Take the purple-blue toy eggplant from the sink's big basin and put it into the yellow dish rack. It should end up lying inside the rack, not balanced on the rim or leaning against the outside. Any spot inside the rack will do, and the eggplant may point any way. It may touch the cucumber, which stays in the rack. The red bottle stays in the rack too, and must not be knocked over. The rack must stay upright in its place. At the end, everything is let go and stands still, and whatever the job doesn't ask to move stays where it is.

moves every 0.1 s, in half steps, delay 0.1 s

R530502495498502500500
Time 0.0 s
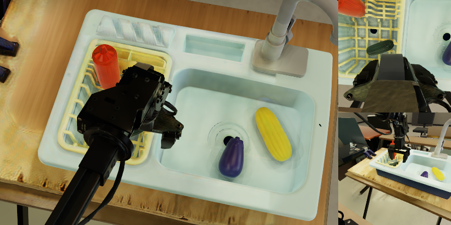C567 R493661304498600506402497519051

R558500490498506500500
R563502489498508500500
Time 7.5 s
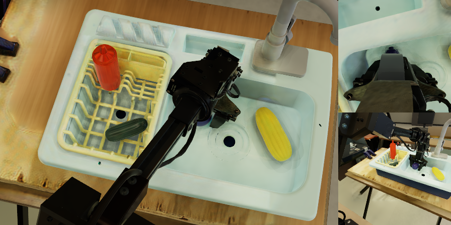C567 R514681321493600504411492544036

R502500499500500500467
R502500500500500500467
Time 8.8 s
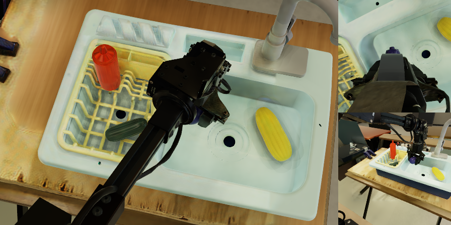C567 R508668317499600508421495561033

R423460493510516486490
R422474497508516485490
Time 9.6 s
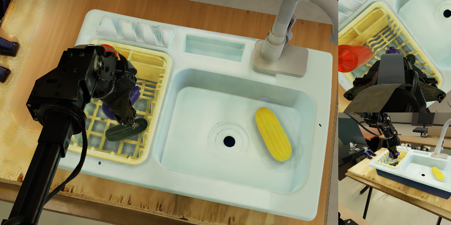C567 R483665318518597514441499581033

R472510503501502494490
R483510504
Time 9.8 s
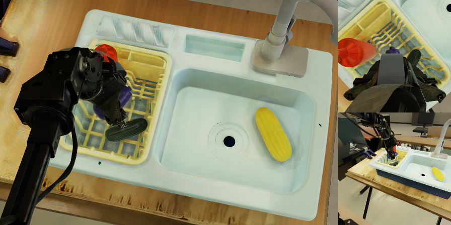C567 R480666318520597515443498582033

R489514503501500496490
R494516500
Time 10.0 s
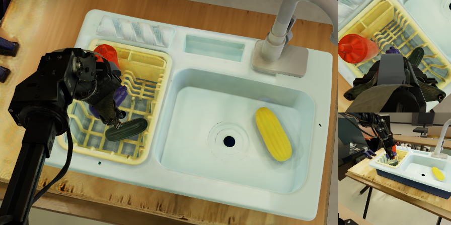C567 R479667319520597516444498583033

R492516500
R493516502501500496490
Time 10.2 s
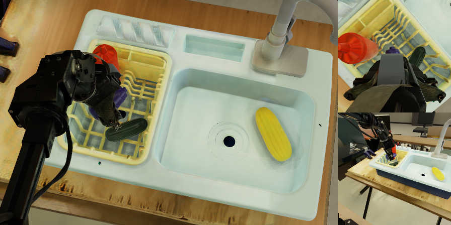C567 R479668319521597516444498583033

R494516500
R494514500
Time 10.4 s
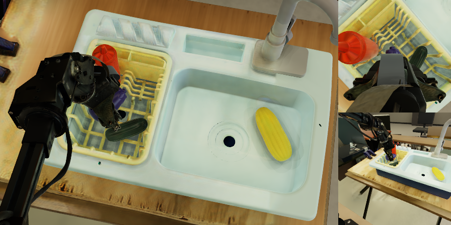C567 R479670319521596516445498583033

R494506500
R496502501
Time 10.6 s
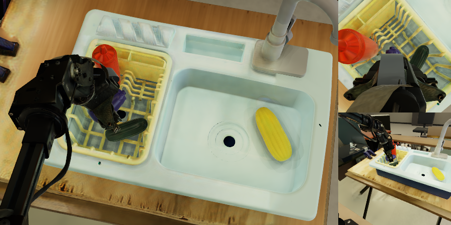C567 R478671319521596516445498583033

R496500499
hold
hold
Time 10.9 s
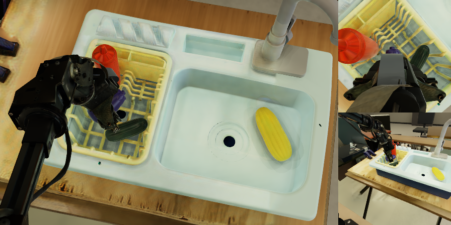C567 R478671319521596516444498583033

hold
hold
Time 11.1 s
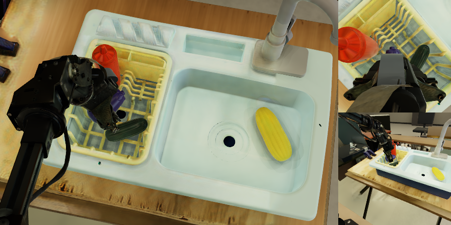C567 R478671319522596516444499583033

hold
hold
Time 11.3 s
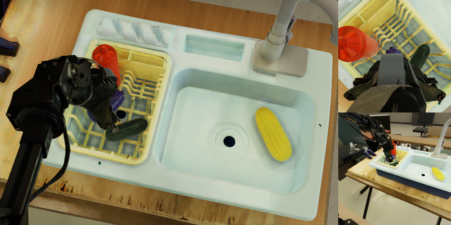C567 R478671319522596516444499583033

R500500500500502500514
R500500500500502500508
R500500500500500500507
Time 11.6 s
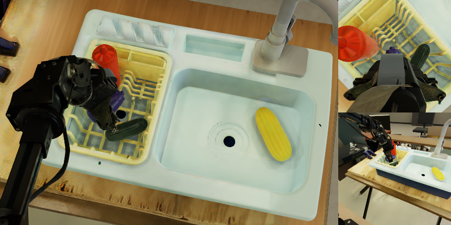C567 R478671319522596516445499583038

hold
hold
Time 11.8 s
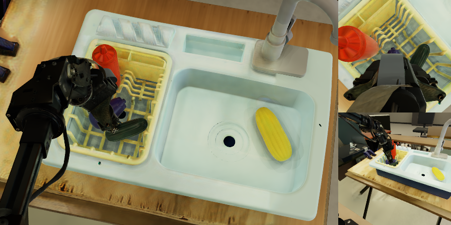C567 R478671319522596516445499583041

hold
R500472500
R502442500
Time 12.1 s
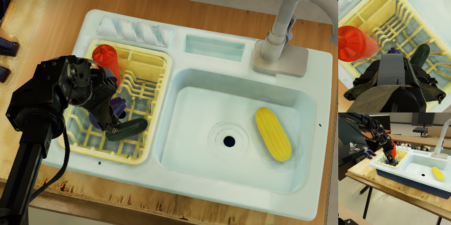C567 R478671319522596515445500583041

R502416484
R501398469
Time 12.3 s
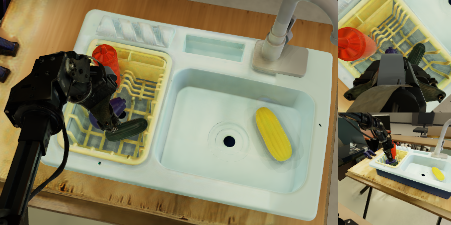C567 R478667317523597512445503584041

R501428478506500501500
R499466496508500502500
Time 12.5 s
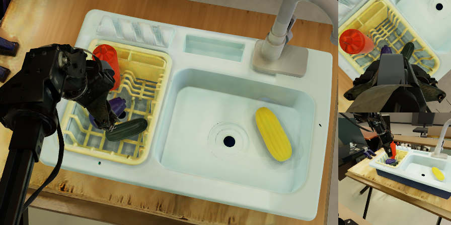C567 R478659315524596513445502583041

R498490500
R498494500
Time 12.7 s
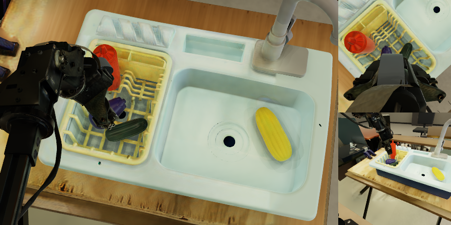C567 R479657315524596515445501583041

R500494500
R500494500
R500496500
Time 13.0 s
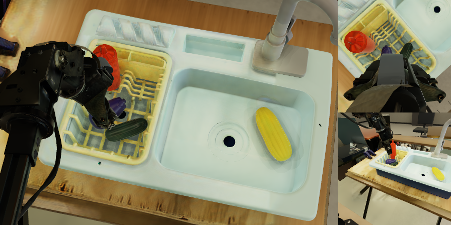C567 R478657315524596515445501583041

R498496500
R498496500
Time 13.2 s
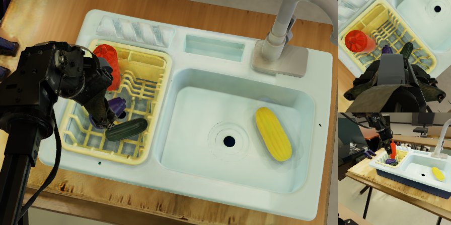C567 R478657315523596515445501583041

hold
hold
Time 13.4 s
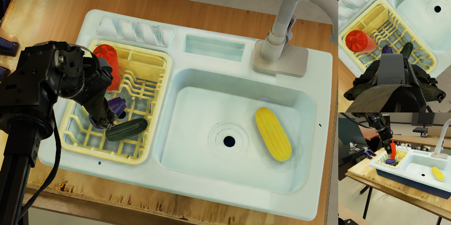C567 R478656315523596515445500583041

hold
hold
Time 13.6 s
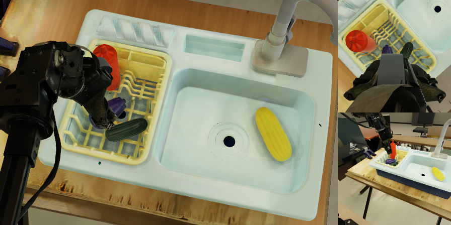C567 R478656315523596515445500583041

hold
hold
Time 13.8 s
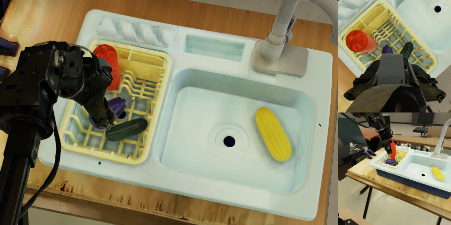C567 R478656315523596515445500583041

hold
hold
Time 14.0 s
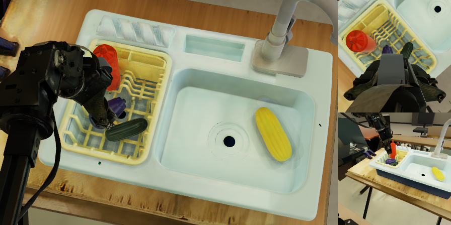C567 R478656315523596515445500583041

hold
hold
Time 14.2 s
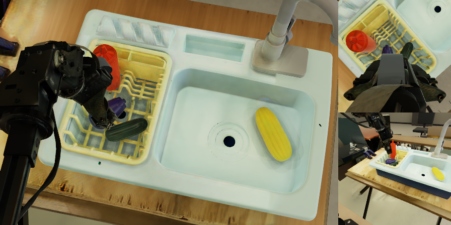C567 R478656315523596515445500583041

hold
hold
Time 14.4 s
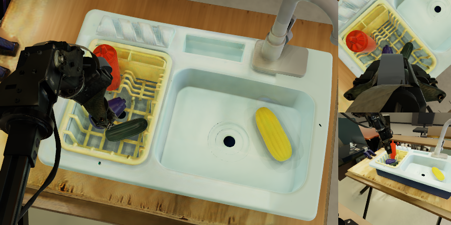C567 R478656315523596515445500583041

done
